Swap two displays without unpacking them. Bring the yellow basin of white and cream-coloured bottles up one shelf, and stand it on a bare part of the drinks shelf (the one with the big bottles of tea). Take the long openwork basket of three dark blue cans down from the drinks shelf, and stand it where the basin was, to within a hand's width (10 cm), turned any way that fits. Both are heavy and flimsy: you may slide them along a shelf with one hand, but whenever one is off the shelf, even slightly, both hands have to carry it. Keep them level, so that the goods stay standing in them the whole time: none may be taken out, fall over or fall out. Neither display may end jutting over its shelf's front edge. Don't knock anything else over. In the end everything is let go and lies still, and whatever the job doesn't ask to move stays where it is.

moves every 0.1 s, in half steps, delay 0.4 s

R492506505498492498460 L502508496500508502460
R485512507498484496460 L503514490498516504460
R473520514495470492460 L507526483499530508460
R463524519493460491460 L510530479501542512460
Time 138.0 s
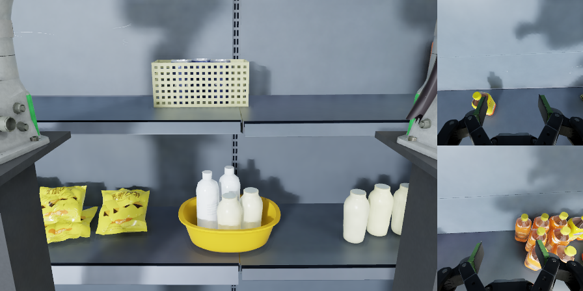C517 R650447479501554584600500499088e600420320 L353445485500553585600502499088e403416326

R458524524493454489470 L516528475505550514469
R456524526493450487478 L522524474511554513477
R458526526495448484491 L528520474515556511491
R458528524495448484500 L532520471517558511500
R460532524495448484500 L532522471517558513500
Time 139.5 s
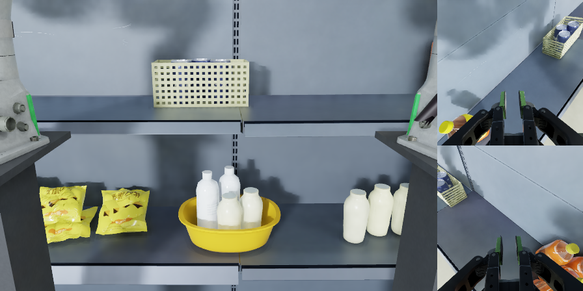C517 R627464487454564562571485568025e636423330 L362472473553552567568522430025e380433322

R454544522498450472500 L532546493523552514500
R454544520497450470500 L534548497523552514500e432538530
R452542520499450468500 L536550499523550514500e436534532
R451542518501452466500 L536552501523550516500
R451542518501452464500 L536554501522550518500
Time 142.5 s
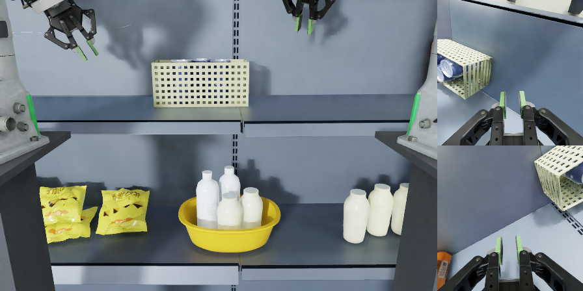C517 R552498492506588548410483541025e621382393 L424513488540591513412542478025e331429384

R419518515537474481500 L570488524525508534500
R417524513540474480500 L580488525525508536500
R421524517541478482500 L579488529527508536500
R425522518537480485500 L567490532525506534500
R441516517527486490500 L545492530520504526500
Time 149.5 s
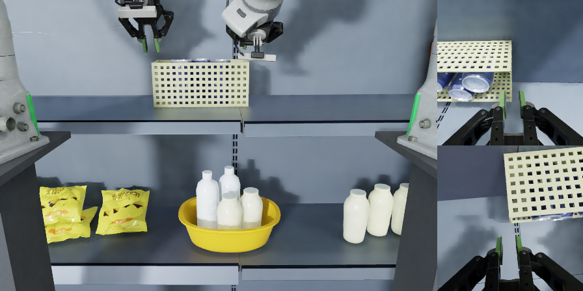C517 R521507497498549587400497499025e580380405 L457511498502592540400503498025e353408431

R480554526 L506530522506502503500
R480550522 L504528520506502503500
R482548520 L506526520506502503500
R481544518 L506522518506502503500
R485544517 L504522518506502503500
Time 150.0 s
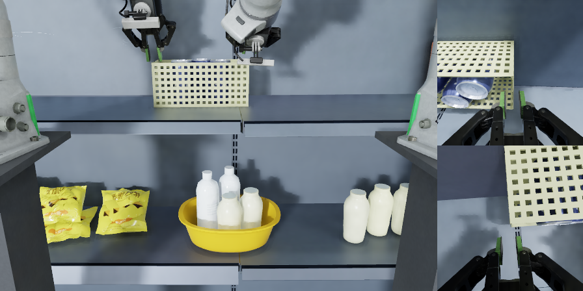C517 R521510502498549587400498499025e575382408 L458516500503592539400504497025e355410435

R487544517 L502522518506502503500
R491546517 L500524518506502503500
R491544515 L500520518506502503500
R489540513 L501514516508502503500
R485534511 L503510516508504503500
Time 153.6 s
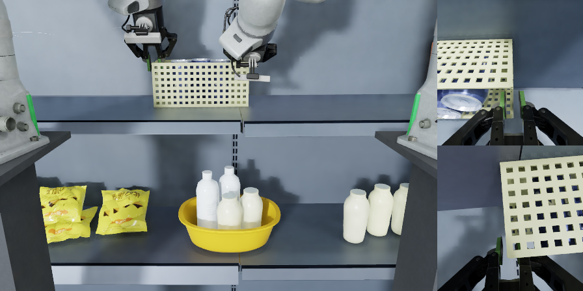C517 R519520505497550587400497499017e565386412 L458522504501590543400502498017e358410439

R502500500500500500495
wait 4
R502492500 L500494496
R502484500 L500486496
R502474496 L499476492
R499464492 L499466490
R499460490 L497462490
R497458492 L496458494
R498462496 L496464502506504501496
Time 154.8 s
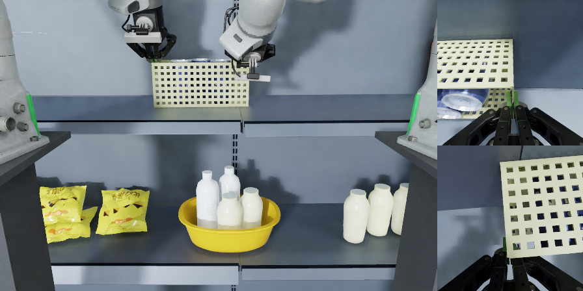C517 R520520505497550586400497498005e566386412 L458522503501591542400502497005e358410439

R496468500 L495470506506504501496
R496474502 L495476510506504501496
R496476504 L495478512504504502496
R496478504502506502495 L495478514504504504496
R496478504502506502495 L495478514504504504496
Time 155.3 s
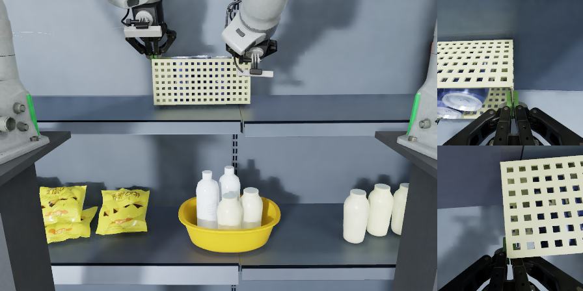C517 R520517503496551586400497497005e569384411 L459520500501592540400503497005e357410437

R496478504 L495480512504502504496
R496482504 L495486510
R498490502 L497492506
R498496502 L496498504
L498502502
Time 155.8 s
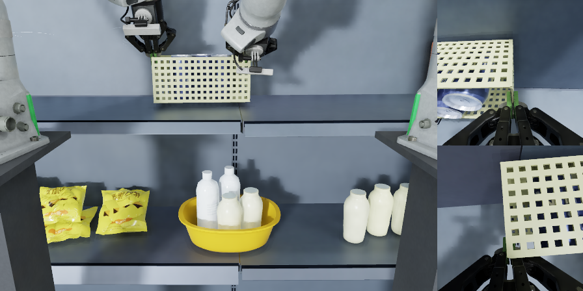C517 R520515503497551586400497498005e570384410 L458518500502591541400503499005e356410436

L498504502
L498504502
L498504502
hold
hold
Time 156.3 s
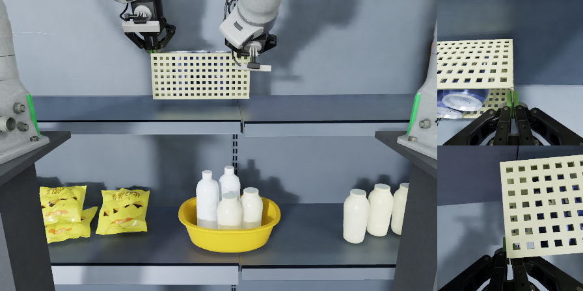C517 R520514503497551586400497499005e571383409 L458517501501591542400502499005e356409436

hold
hold
hold
R489498507 L487496509
R475492514 L475492516
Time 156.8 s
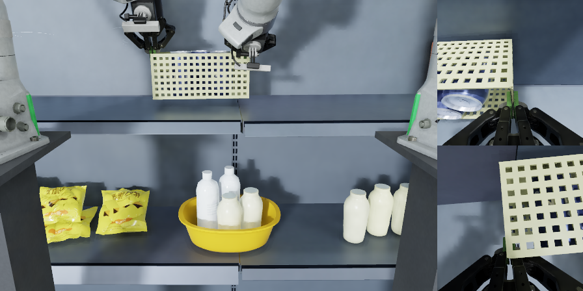C517 R519513503497550587400497499005e571383409 L458517501501591542400502498005e355409435

R454484522 L452484526500502500496
R434480530 L433478534
R414484531500500500495 L413478536
R400492533 L399480535
R414500525 L412488524
R408510522496500500495 L407496518500502498496
R405516516 L405502514
R421516513 L420504509
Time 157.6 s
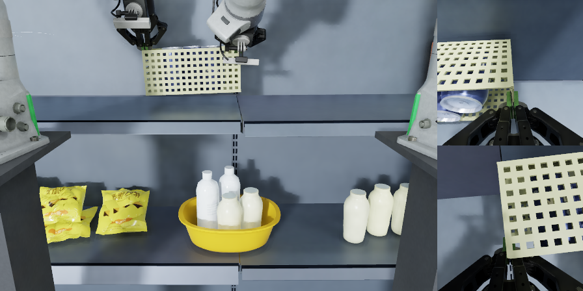C517 R511509507499549587400497501005e568385410 L449514507500591542400501500005e352409430

R423516515 L421504511
R423514517498500498495 L423504513500502496496
R443512513 L443502511
R447514513 L447504511
R453516514 L453506510502502496496
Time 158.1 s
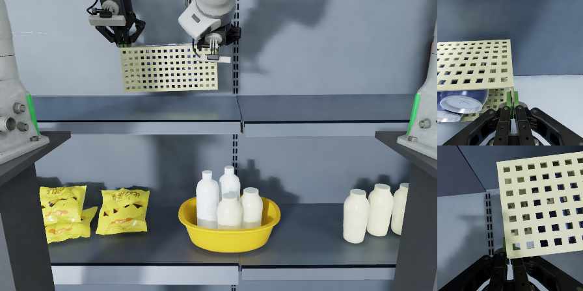C517 R496509510500549587400496502005e560389411 L435513510500591541400500500005e346410420

R465524511 L465514509503502494496
R475530510 L475518508504502496496
R485534507 L483522508504504496496
R490536505 L489524509506504496496
R494536504 L493522509506504496496
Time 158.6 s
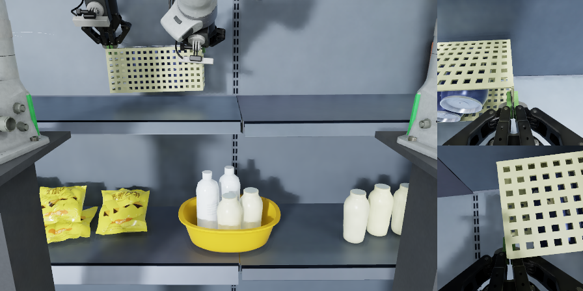C517 R488510512500549587400496503005e554392412 L427514512500592540400500500005e343412415

R496536504 L497522510506504496496
R499530506 L497514510506502496496
R499528506 L497510512506502496496
R499528508 L497508514508500497496
R499528508 L497508514508500497496
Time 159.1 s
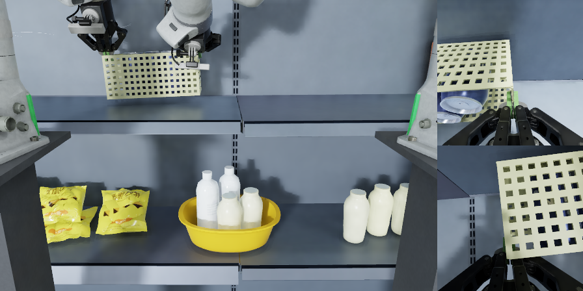C517 R486514512500549587400498502005e551395413 L424519511501592539400500501005e342413415

R499528508 L497510514508500495496
R499526508 L497508514508500495496
R497524508 L497506514508500495496
R497522508 L497504512508500495496
R499520508 L497504512506500496496
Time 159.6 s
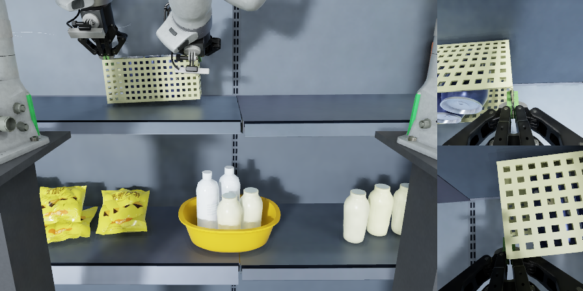C517 R486516512501550587400498502005e550396414 L425522511501592539400500502005e341414417

R499520508498500504520 L497502512506498496520
R499520508498500502520 L499502512506498496520
R499520508498500502520 L499502512506498496520
R496524502498498502510 L503504506503500494509
R494528497 L512504495501502494500
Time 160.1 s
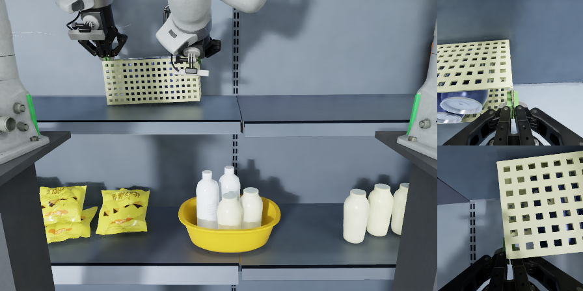C517 R486517512501550587400498502005e549396414 L424522511501592540400500502005e341415417

R491528493496494500500 L513502493501502494500
R489524491496494500500 L513500493
R492514495 L511500491
R494504499 L507500491
R496498500 L503502490
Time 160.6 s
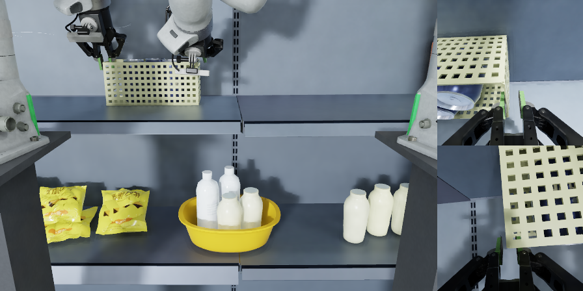C517 R487517513502549587400497504025e549397415 L423522514501591542400500501025e340416417

R498496500 L499502492
L497500494
L496500496
L496500498
L494498499
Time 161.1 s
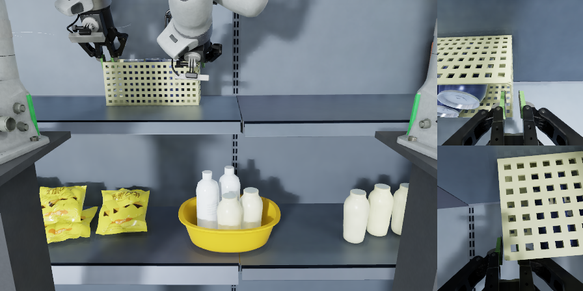C517 R486520513500550587400497502025e548398415 L425522513503591542400503502025e339418417

L494498499
L494498499
L496498500
hold
hold
hold
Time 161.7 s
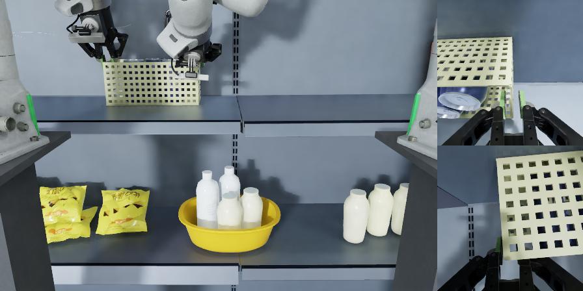C517 R486520513500550587400497502025e548398415 L424523513503591542400503502025e339417417

hold
hold
hold
hold
hold
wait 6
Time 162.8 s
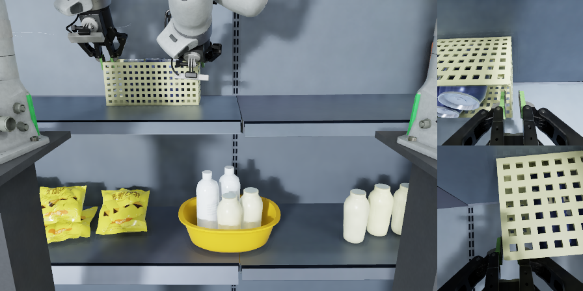C517 R486520513500550587400497502025e548398415 L424522513503591542400502502025e339417417

hold
hold
hold
hold
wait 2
R500490498 L502490496
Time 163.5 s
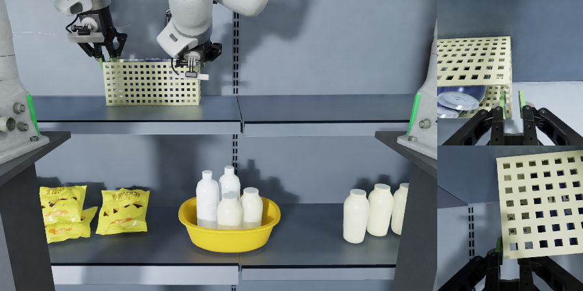C517 R486519513500550587400496502025e548397415 L424522513502591542400502502025e340416416

R499480494 L501478492
R501468490 L501462488
R503460484 L497454484
R504454478 L490446477496498502500
R506450473 L488444473494500504500
R510454455498498498500 L492440456495498508500
R517460440496496498500 L499436442495496512500
R517472444 L499452446497496512500
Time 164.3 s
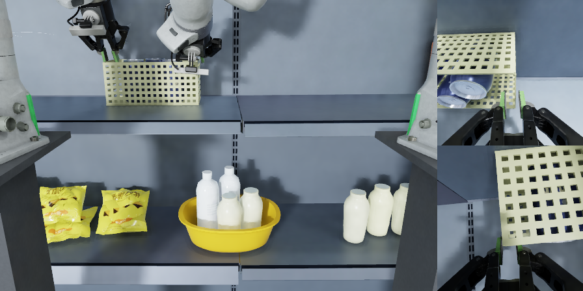C517 R485515512498550587400496501025e551395414 L426516512504590543400504502025e340415413

R522482432496494498500 L507460437499492514500
R523490422498490500500 L512468429499488516500
R525496412498484500500 L519466420499484516500
R518494432500488502500 L513474439499486512500
R520500430500488504508 L515484441503486514509
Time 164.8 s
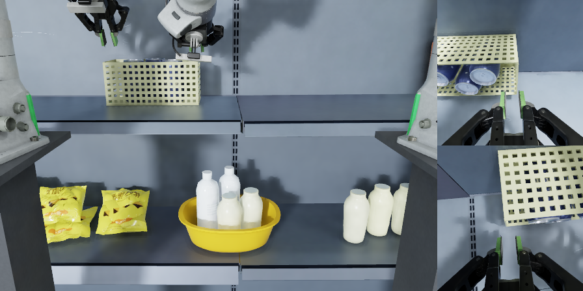C517 R486508504495551586400495497025e558389410 L428505506500590543400500500025e341410405

R520504428501488506508 L517492440505484514509
R521510416501484508508 L524494430507482515509
R516508434503488508500 L519492446505486514500
R518508432503490508500 L526498448507486513500
R518510430505488508500 L530504447509486513500
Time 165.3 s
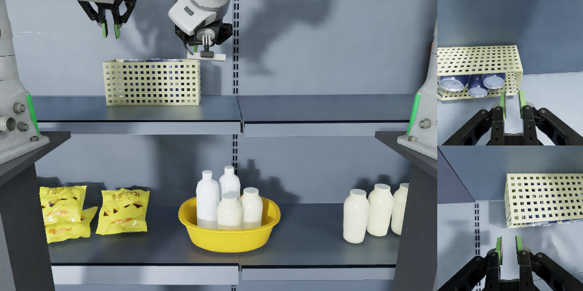C517 R490509489486553583401496486032e566385406 L433500492489589545401491494033e345405402

R519516420505486508500 L537508439511486515500
R515512439505490508500 L530506453509488513500
R517514436505490508500 L530510453511490513500
R516516434505488510500 L532516453515490513500e574454548
R518522426503486510500 L535520445517490513500
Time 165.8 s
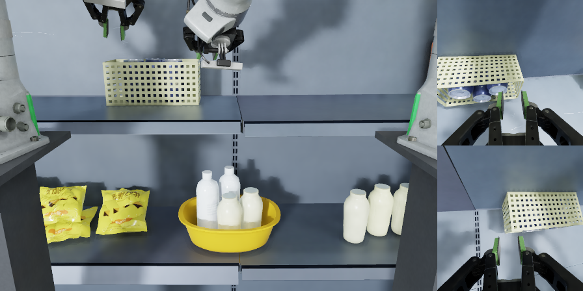C517 R494513475476553581403494476033e570382403 L439501480479585548402484486034e352399405

R515516441503490510500 L528514457513492511500
R515518441503490510500 L530520457515494509500
R515522439503490510500 L530524457517494509500
R518528428503488512500 L536532449521494508500
R513522445503490510500 L531524459517496507500
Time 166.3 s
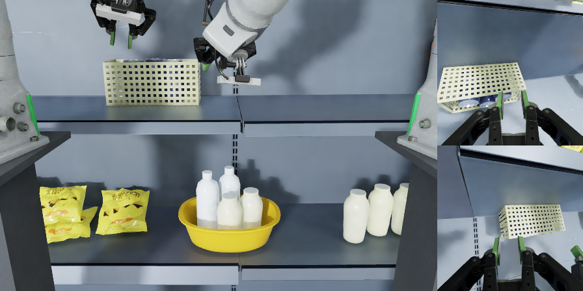C517 R498519461468552579406492467033e571382400 L445506469472579554404478482034e364391411

R515530444501492510500 L535532459518500504500
R517538444501492510500 L538540455518500502500
R521548436499490510500 L542550446520502498500
R514544451501492508500 L535538459516502499500
R516554452499494508500 L535542461518504498500
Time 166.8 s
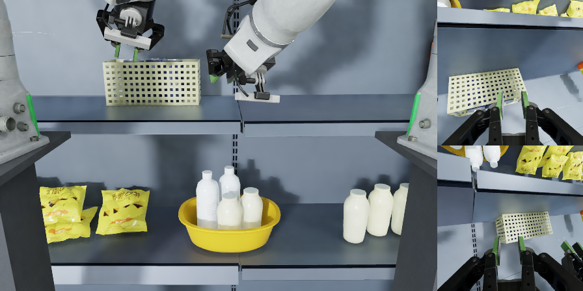C517 R501523451460550577409489460033e570382397 L449512460468573561405476479034e381384415

R516562454497496508500 L535548459518504496500
R520572448495496508500 L542556452517506492500
R515562461497498506500 L539540465516504495500
R517568464497500506500 L541546468517506492500
R522574470495504506500 L546552470517508490500
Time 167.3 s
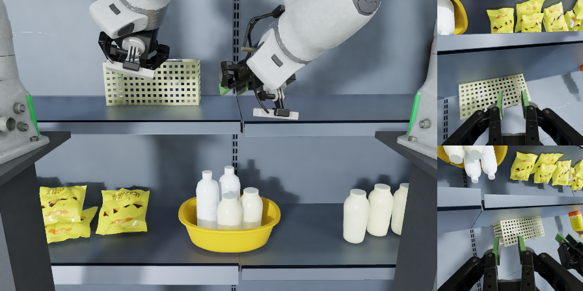C517 R507530440453549574412485454033e566383394 L452522450470566569405478480034e407379408

R527584468495506508500 L549564464517510487500
R520570476497506506500 L544548474515506491500
R523578484496510504500 L546556478517508489500
R526586494494516504500 L548564480517510487500
R530594497495520506500 L552576477517510483500
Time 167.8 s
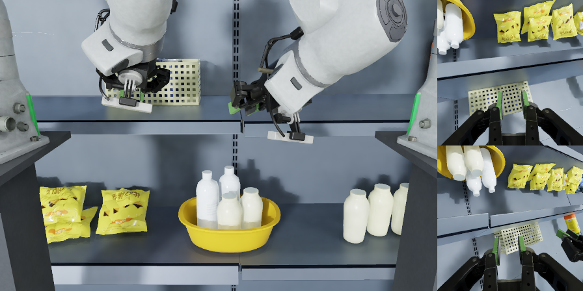C517 R511539432450550571414480454033e555388392 L455533442477562575403483484034e430382394

R535604509495526506500 L553586485516514481500
R542612517497532506500 L556594497518516480500
R544616524496536504500 L557600507516518481500e598638375
R534592521500528504500 L553574510513514485500e566608408
R536590527502532502500 L554572519513514483500
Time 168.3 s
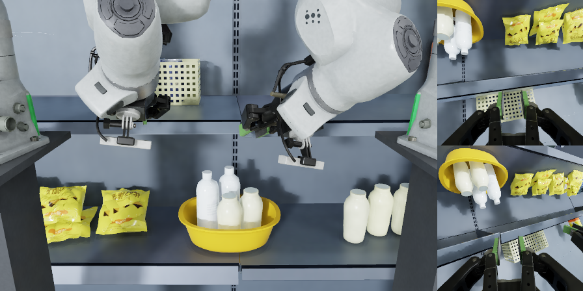C517 R516551430452552570413475459033e542398391 L457546436484557581401490488034e449393377

R539588537502536502500 L559572527510514481500
R544592544502542504500 L561578533510514477500
R537576539504536504500 L556560525506510481500
R542578543504536502500 L555564533507512483500
R544580544506538499500 L556568539506512481500
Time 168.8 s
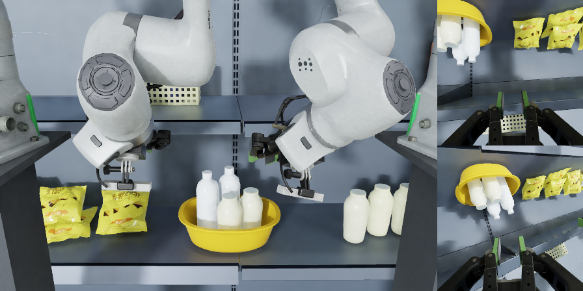C517 R522565432461553575408472472033e529412392 L458561438494551586400498494034e464414361

R546584550508542499500 L558574545506512479500
R540570543506536499500 L555558535504510482500
R542574545506536499500 L554562542503510484500
R546576548508536497500 L556564547501510484500
R551580554508540497500 L559570555500510482500
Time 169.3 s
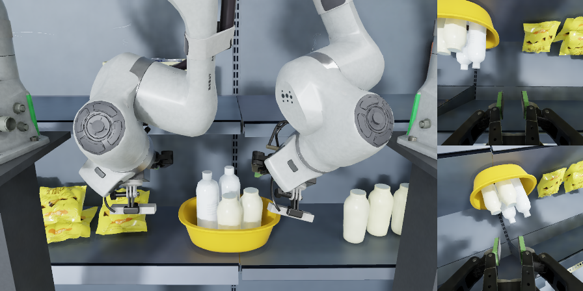C517 R526576439474553581405471489033e523423397 L460573445502547588400506499034e471432354

R544570544508534497500 L556554545501508484500
R544572546508532495500 L557556551499508484500
R546574548508532495500 L559558555499510484500
R549578552507534493500 L561564561496510482500
R542566543505530494500 L561548551499508486500e519556537
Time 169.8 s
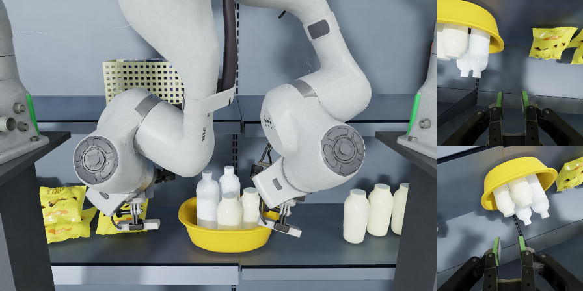C517 R530585446488551585404471504033e519434402 L461585454508545589401511503034e476450353

R542564543505528492500 L563544553499508486500e520550542
R541560539505526490500 L567538551501508486500
R539556537507524489500 L570532548501510484500
R539552535507524489500 L570524546501510484500
R536544525505520490500e498554518 L569514536501510486500e515510539
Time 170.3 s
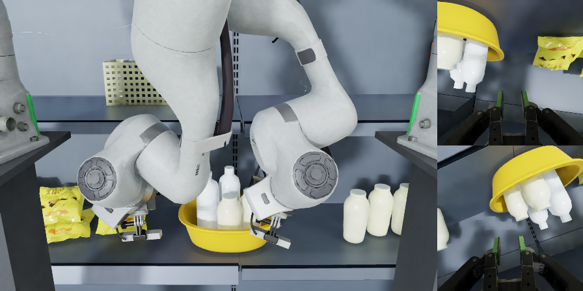C517 R533594453499549587406471516033e517444407 L461596463512546588401515505034e479464358

R536540521503518490500 L569508532503510486500e516502541
R536536519503516492500 L568504526503510486500
R536534517503516492500 L568502522501508486500
R535532515503514492500 L566502520501508486500
R533532515503514492500 L566500518501510488500e511492529
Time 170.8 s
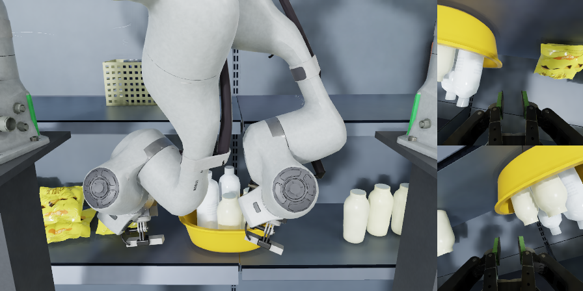C517 R535600458508548588407472523033e517450411 L462603470514547587402518507034e481472365

R535532515503514492500 L566500518501510488500e510496527
R535532515503514490500 L564500519503510488500
R533528513503514490500 L564496517503508488500
R531526509503512492500 L565492512503508488500
R531522507501510492500 L565490509503508488500
